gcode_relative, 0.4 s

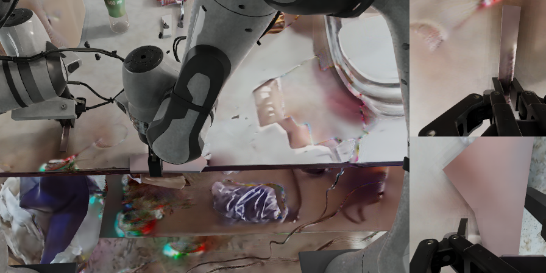R 346 66 26, -2 0 -100, -100 5 2, 88. L 468 309 20, 0 -1 -100, -1 100 -1, 17. Camera -108 0 833, 54 -5 -84, -5 -100 3

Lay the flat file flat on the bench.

T1 G91 G1 X-0.1 Y0.2 Z0.2 A0.0 B-0.1 C-0.2 S48.5
T2 G91 G1 X-0.1 Y0.4 Z-0.3 A0.0 B0.0 C-0.3 S39.8
